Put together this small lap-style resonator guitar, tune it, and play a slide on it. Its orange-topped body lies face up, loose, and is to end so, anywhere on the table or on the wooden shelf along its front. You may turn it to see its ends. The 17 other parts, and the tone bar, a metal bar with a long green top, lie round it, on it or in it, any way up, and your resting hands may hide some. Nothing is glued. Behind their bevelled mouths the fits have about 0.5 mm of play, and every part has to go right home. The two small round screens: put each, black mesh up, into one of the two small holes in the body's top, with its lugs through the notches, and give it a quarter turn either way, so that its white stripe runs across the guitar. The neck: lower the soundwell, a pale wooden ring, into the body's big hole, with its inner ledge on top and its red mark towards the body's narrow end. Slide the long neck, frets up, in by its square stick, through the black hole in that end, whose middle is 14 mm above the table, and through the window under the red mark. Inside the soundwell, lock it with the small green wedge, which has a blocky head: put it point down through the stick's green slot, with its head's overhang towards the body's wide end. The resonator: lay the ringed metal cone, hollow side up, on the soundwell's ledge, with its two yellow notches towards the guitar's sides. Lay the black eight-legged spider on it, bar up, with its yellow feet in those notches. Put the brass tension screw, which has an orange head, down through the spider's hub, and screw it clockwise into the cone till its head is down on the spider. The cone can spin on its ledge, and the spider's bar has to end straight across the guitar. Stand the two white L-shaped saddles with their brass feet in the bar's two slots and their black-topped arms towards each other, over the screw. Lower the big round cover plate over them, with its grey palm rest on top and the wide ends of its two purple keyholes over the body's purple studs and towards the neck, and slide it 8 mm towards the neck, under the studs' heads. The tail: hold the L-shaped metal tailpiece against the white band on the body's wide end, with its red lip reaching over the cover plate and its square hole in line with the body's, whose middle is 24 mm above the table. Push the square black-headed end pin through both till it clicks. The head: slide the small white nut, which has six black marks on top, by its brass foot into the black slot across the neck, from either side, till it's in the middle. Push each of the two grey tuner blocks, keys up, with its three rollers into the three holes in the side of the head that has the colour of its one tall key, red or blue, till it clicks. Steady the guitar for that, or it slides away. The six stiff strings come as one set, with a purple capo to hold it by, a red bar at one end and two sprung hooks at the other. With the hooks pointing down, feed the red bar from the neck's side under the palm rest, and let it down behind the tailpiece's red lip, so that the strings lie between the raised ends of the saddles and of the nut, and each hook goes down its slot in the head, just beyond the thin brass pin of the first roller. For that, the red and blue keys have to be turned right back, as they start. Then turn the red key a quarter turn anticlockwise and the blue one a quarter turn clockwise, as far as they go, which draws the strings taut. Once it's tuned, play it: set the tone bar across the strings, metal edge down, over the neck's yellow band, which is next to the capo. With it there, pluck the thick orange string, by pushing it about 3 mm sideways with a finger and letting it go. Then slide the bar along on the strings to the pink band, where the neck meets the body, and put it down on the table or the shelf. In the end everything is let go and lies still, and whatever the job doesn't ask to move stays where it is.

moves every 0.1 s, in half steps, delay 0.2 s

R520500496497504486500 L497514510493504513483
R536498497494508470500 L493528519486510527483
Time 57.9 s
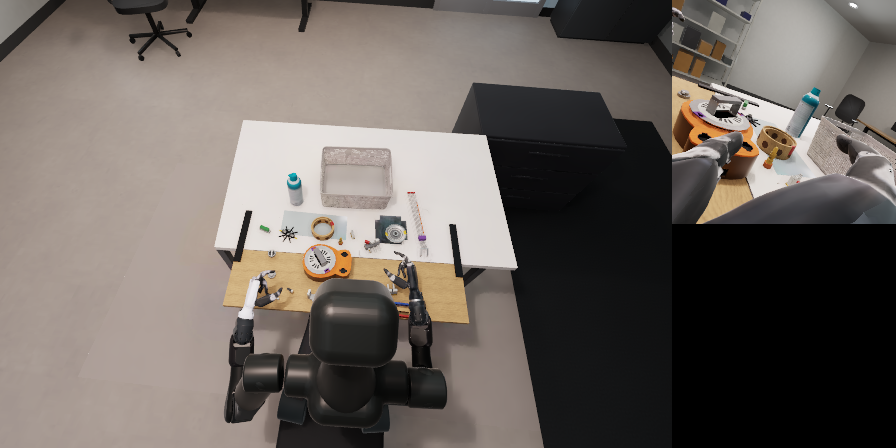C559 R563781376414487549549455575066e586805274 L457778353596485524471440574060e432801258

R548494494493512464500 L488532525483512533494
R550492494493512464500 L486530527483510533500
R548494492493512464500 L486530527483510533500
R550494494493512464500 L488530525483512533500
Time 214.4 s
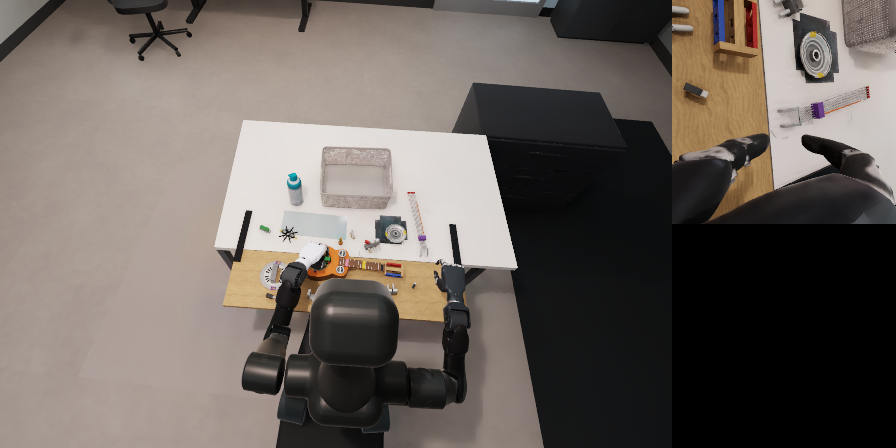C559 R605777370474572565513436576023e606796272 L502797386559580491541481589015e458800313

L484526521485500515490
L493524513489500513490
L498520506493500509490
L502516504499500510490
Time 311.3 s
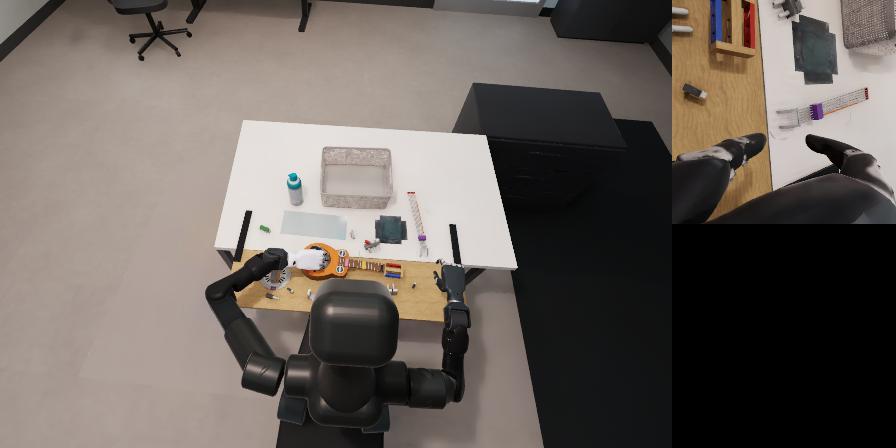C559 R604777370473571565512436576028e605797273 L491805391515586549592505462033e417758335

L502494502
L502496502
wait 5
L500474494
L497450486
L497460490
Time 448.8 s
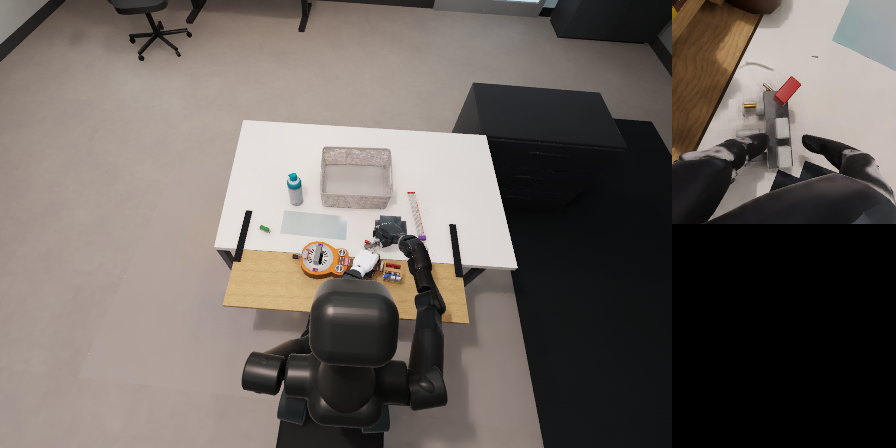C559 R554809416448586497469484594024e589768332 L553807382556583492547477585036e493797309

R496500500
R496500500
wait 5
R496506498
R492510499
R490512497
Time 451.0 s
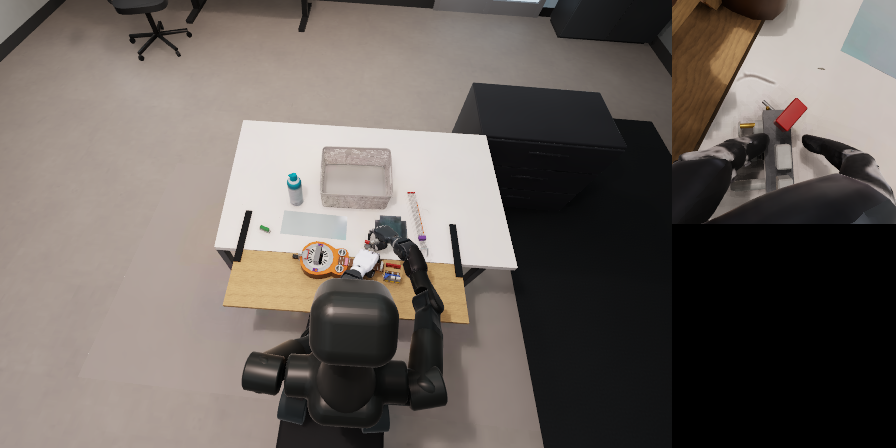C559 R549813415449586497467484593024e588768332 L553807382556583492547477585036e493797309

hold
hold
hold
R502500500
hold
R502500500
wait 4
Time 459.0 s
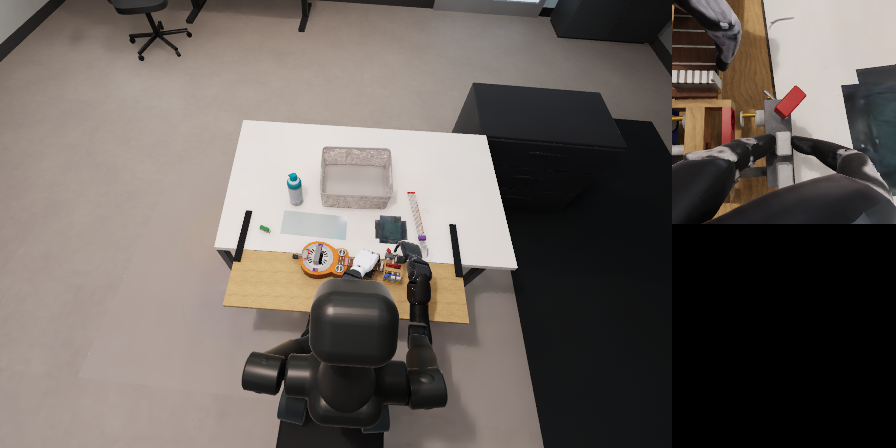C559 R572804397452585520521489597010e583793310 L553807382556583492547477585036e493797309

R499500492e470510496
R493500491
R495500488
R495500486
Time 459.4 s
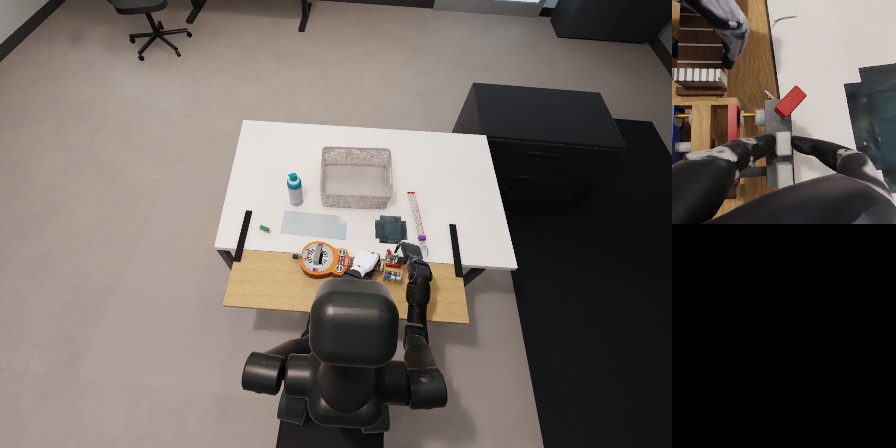C559 R572804396452585520521489597010e580794310 L553807382556583492547477585036e493797309

R500500500
R500500500
hold
hold
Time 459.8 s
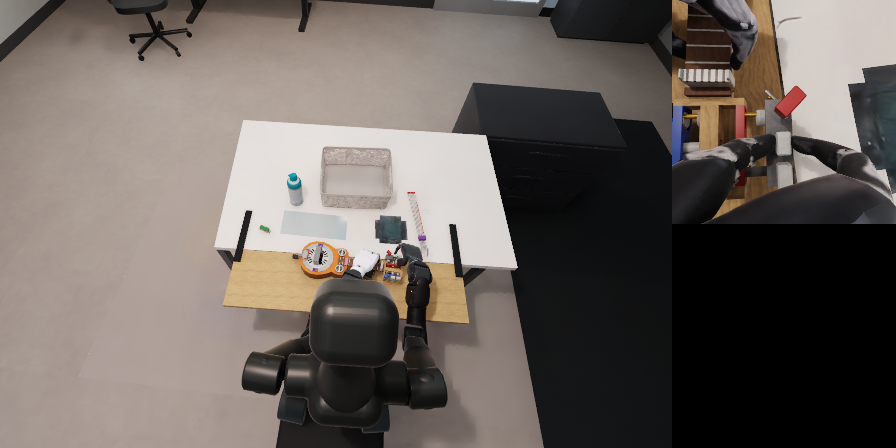C559 R572804395452585520521488597010e580794309 L553807382556583492547477585036e493797309

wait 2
R500498502496498498495
R500498498
R500502496
R500502494
R497502492e486506495
R497500492e484506495
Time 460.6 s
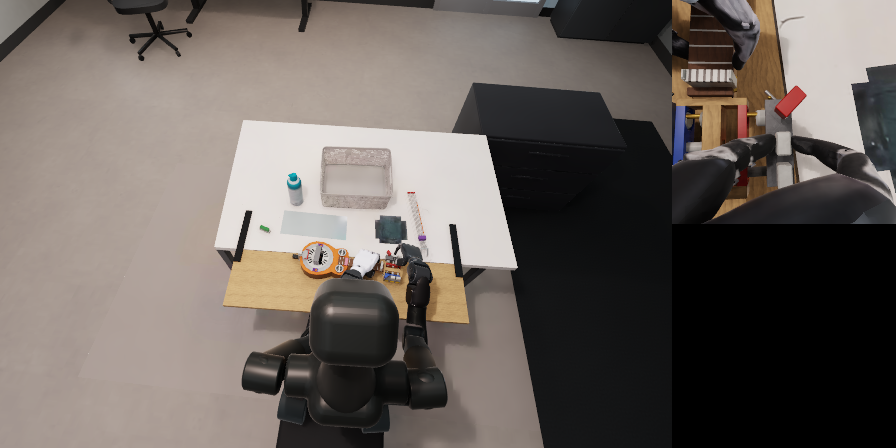C559 R572804394452586519521490597010e579794309 L553807382556583492547477585036e493797309

R497498492
R497498490
R497498490
R498498494
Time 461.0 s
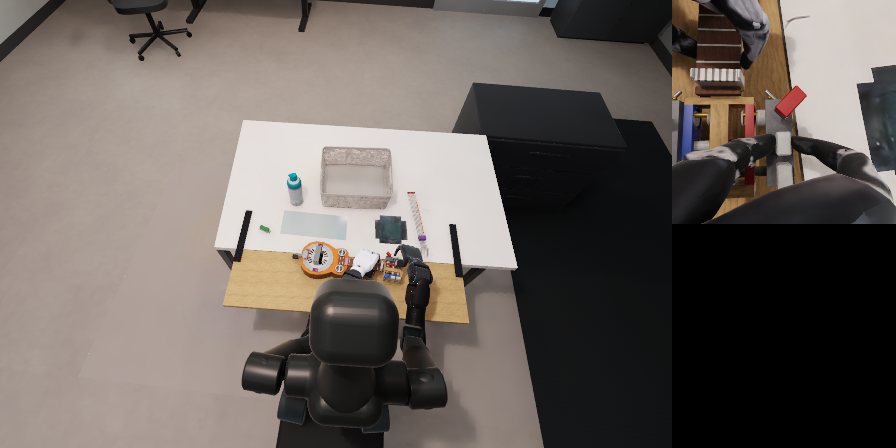C559 R572804392452586518520491598010e578795308 L553807382556583492547477585036e493797309

hold
hold
hold
R498500498
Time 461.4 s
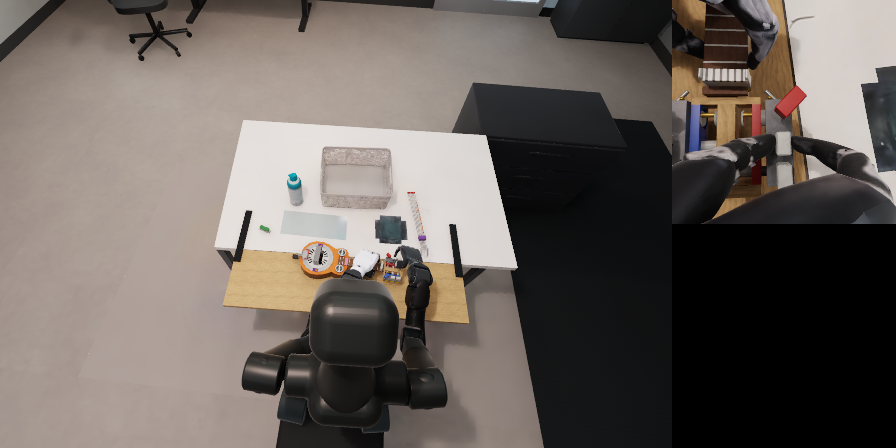C559 R572804392452586518520490598010e578795308 L553807382556583492547477585036e493797309

R496502496
R495502492 L502500506
R495504490 L503500510
R495504490 L501502510
R495506490 L501502512
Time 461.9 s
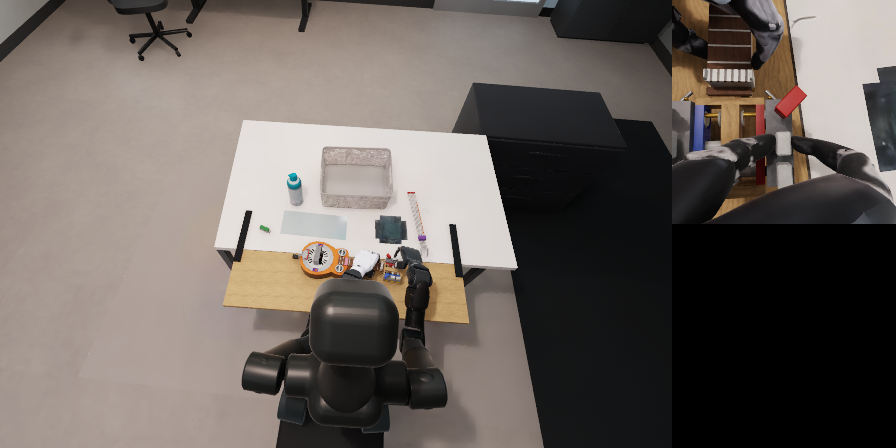C559 R572804391453586519520489597010e578796307 L553807382556582491547478586036e493797309

R493506491 L499502512
R489506491 L499502510
R490506497 L496502502
R490504501 L496502496
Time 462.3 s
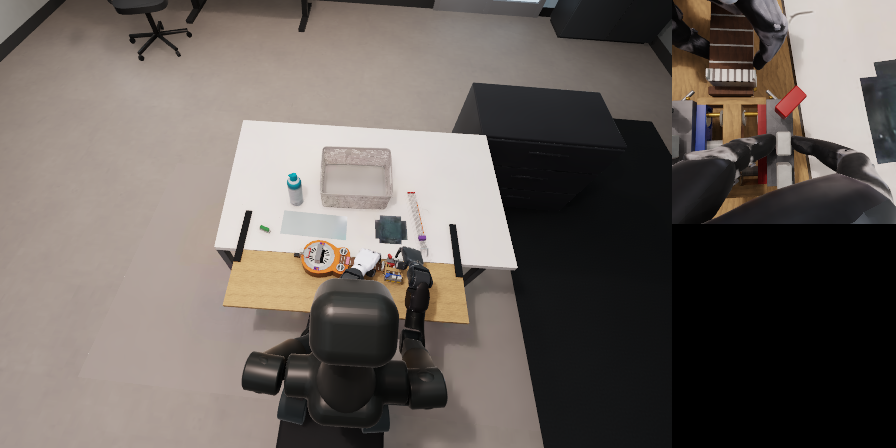C559 R573804391454586521522488597010e578796306 L554807383556582490548478585036e493797310

R490504505498498504495 L495502490
R492502503 L495500492
R492504501 L498500494
R494506500 L498500496
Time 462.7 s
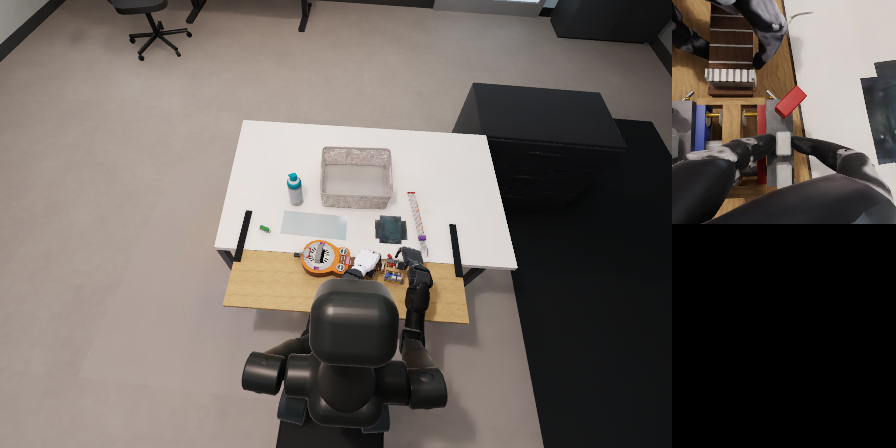C559 R573804391453586520521489597010e578796306 L554807382556583491548477585036e493797309

R494504502
R494504500
R494504500
R496504500
R496504500
R496504500
R498502500 L502500498
R502500498496502500495 L508498499500502500490
R500502494 L504498504
R495504492496500500495 L500498506
R495504490 L498502506
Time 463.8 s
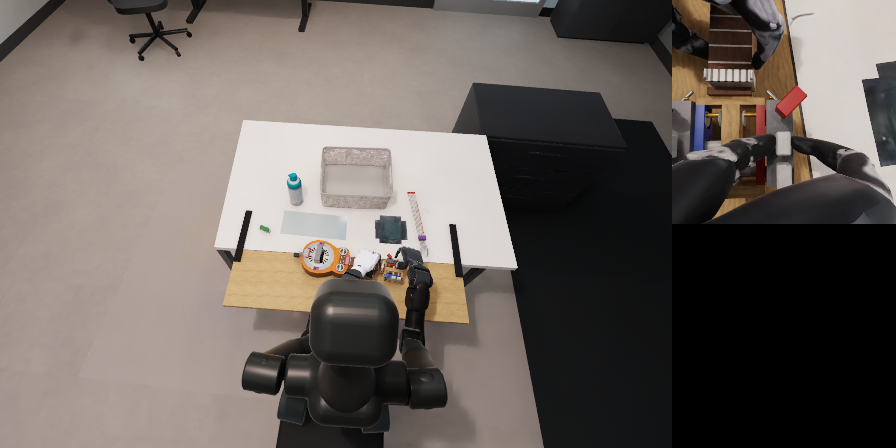C559 R572804390453586519522490597010e578796307 L553807382556583491547477585036e493797309

R495504490 L501502508
R493502491 L503502508
R500500500500500500495 L500500500
R500500500 L500500500
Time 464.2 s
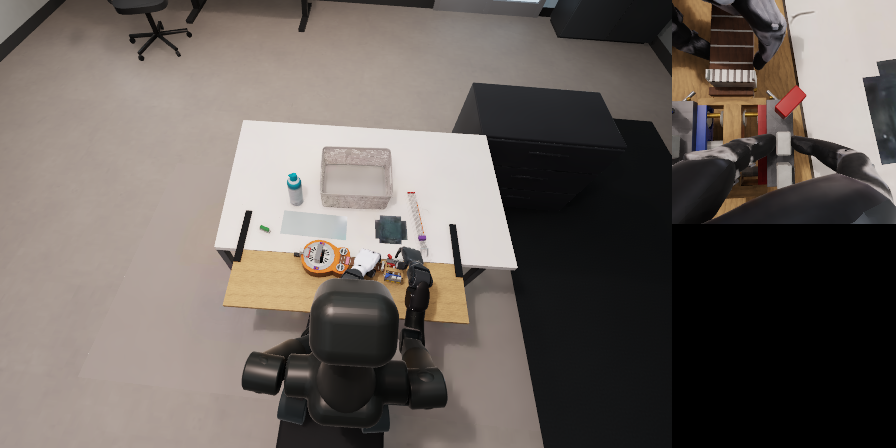C559 R573804390453586519523490597010e577796307 L554807382556583490548478585036e493797309

hold
hold
R498498500500500500524 L500500498500500500526
R498498502502500500524 L500502496500500500526
R498498502500500500514 L500500498500500500515
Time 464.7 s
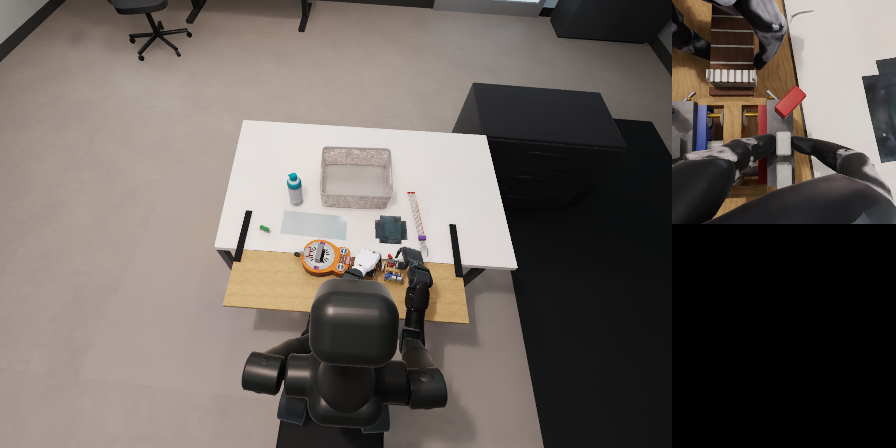C559 R573804390453586519522490597012e577796307 L554807382556583490548478585041e493797310

R502498502500500500505 L500498498500500500505
L500498500
R504500500
R506500500
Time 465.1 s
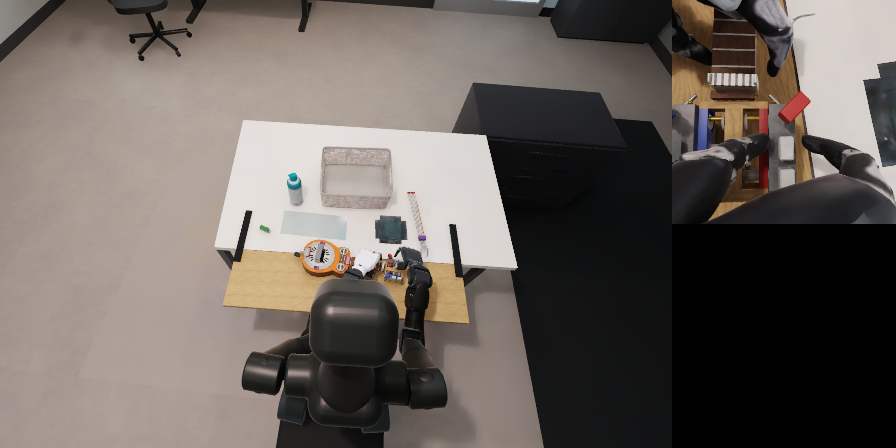C559 R572804390453586519522490597023e578796307 L554807382556583490548478585053e493797310

R504500500
hold
R514476501502502496512 L500498500500502500500
R524452502502502494512 L502494500498504500500
R532448520504498480507 L504492498496506500500
R533458537507496465500 L506490496496508500500
R527474536503494462500 L506488498498508500500
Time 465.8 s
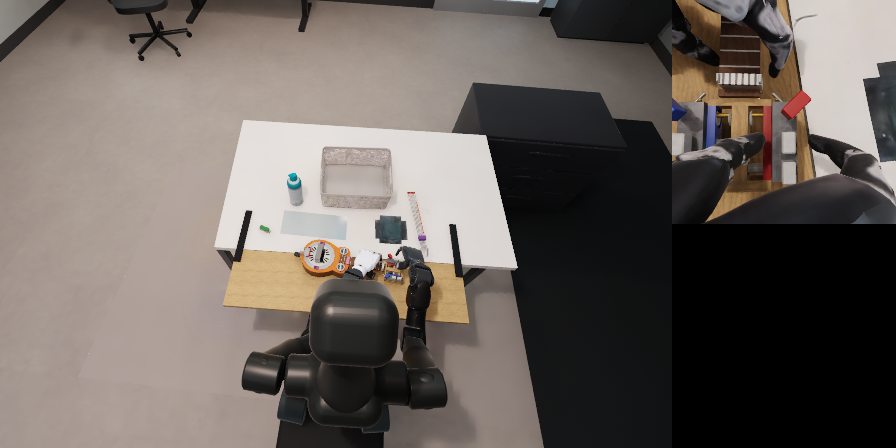C559 R575799391457588519522489597031e580794310 L554807382555583488550480584053e493796310

R522486530497492462500 L504488498498508500500
R524492528495492462500 L504490498496506500500
R526494526493494462500 L504490500498504498500
R526496526493494462500 L504492500498504498500e487496515
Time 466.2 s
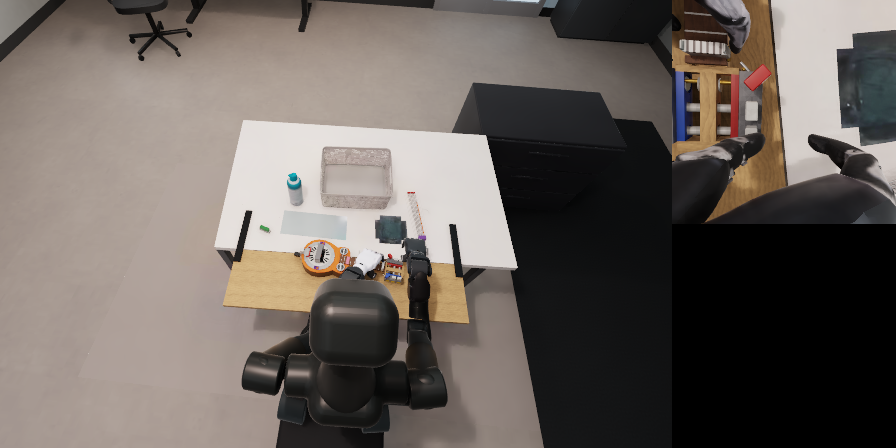C559 R580796397481597516514486598031e583789315 L555806381553583483554482583053e493796312

R526496528495494462500 Le487496515
R526498530497494462500
R526498530495494462500
R524500528495494462500
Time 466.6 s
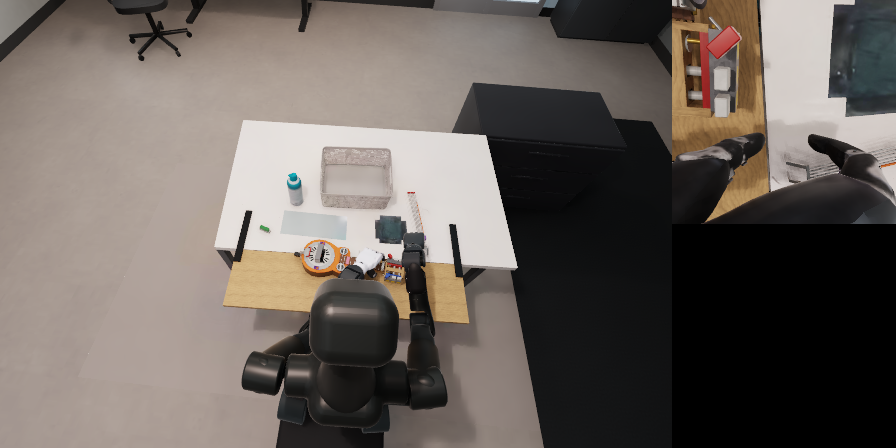C559 R585797402507599512507487599031e585784320 L555805381554582481555482582053e492795314

R526500530497494462500
R524506530497492464500
R526508530495492462500
R526510528495494462500
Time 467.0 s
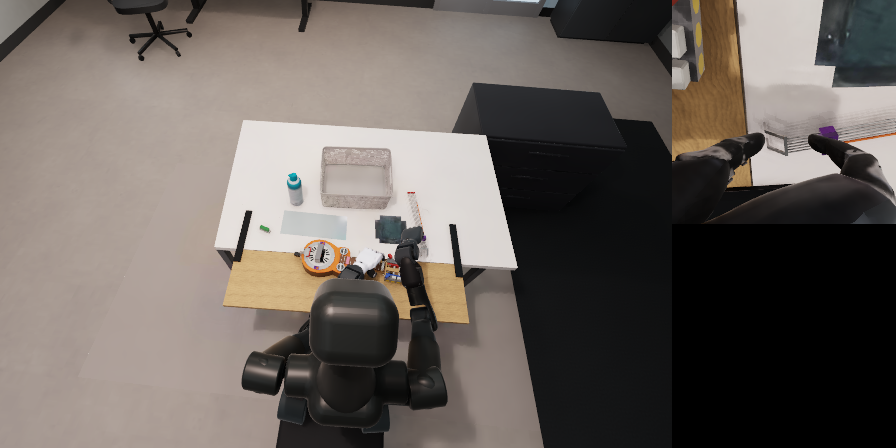C559 R590798408532594511499489599031e586780323 L555805381554582481555483582053e491795314

R526510528497494462500
R522514530497494464500
R520518528495494464500
R520516526495496466500
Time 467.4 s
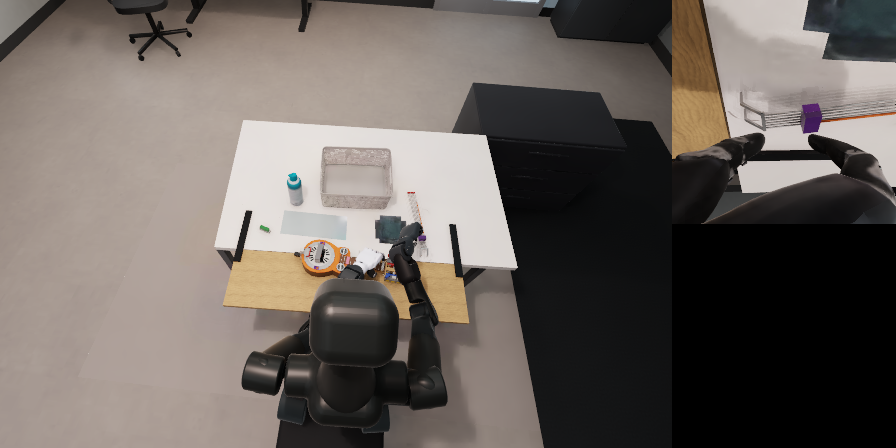C559 R595801413556582510492493599031e585777326 L555805381554582481555483582053e491795314

R514514525496496470500
R510510519498496478500
R505510514499496486500
R507512509499498492500
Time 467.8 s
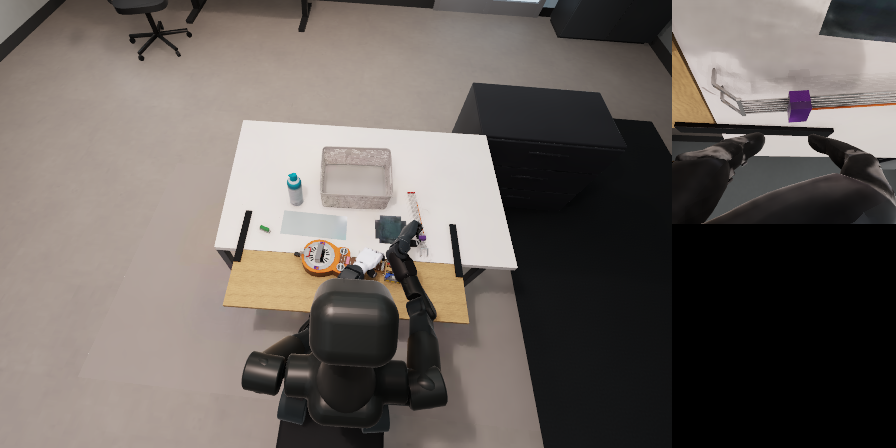C559 R600804418571569510489498599031e583775329 L555805381554582481555483582053e491795314

R506512506
R506508506500500496500
R504508506500498494500
R504510506502498494500
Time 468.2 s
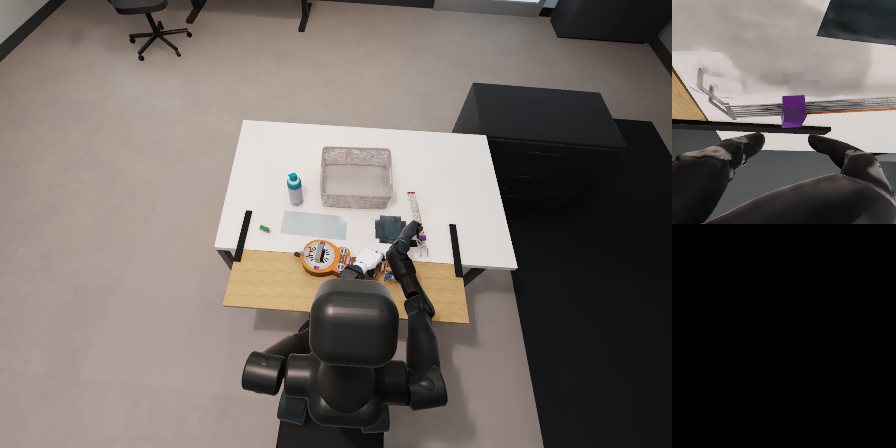C559 R602807419574567510488499599031e582774330 L555805381554582481555483582053e491795314

R502508506
R498504502
R496498502
R496496502
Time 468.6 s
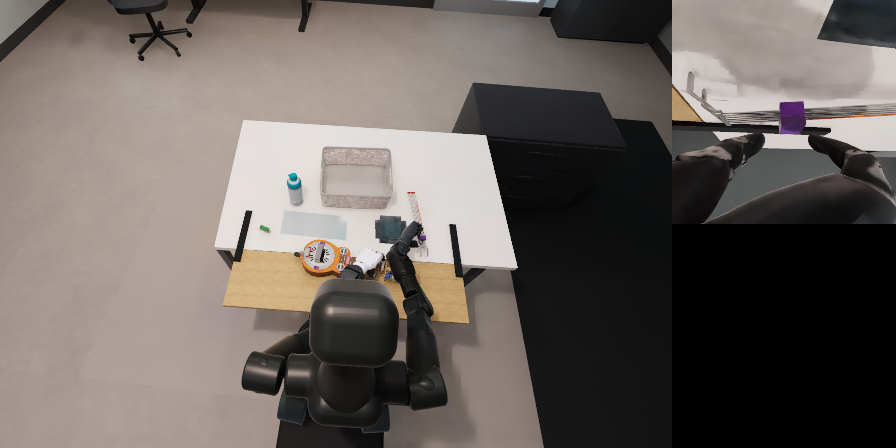C559 R603808419576565510487499599032e581773331 L555805381554582481555483582053e491795314

R498496502
R498496502
hold
hold
hold
hold
hold
L500500498
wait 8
L500500498
hold
hold
hold
L500500498
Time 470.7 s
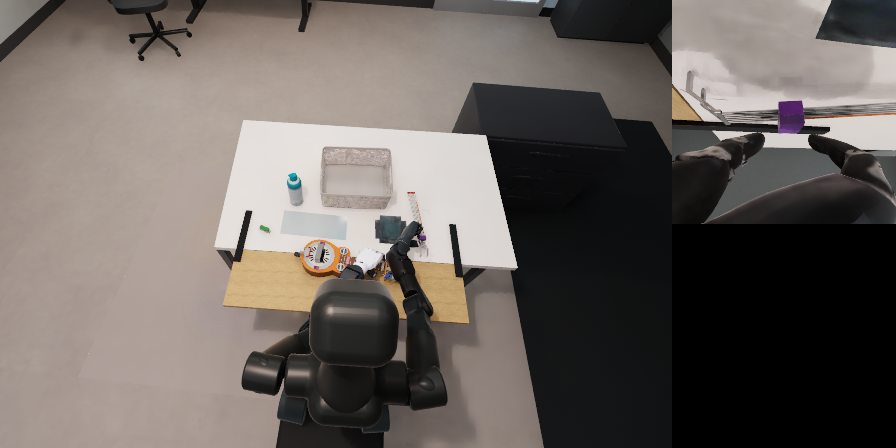C559 R603808419576564510487499599032e580773331 L556804380554582481555482581053e491795314

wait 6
L498500498
hold
hold
L500502498
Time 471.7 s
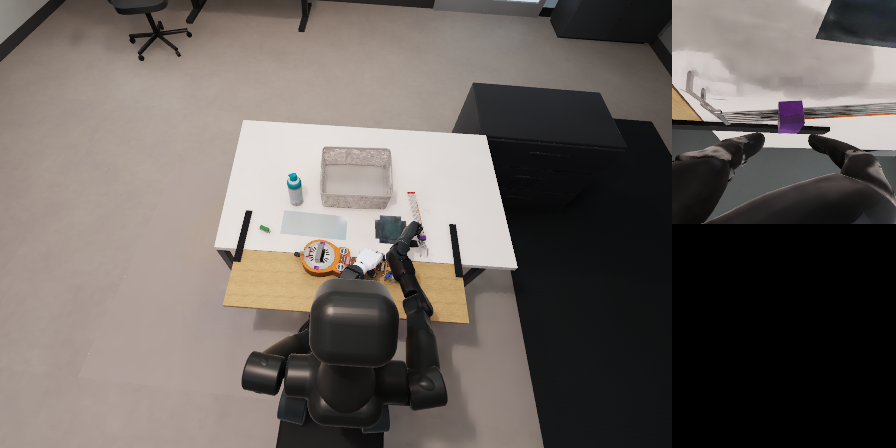C559 R603808419576564510487499599032e580773331 L556804380554582481555482581053e491795314

L500502498
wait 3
R504508504498500498500 L491478509
R508514505 L483454519
R510514503 L457452519502494496500
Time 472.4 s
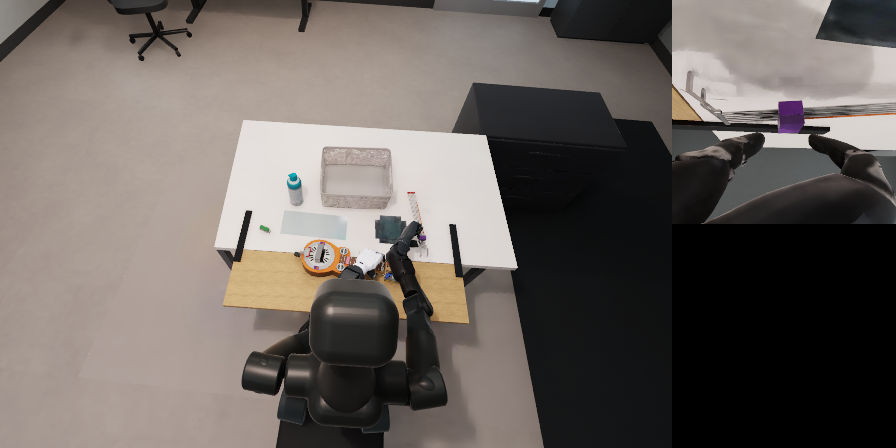C559 R603808420576564511487499599032e580773331 L555804379553582480556484581053e491795314

R508512501 L439458515504488494500
R506510502 L436476507502488494500
R506508502 L432488501502486494500
R504506502 L428490500502486494500
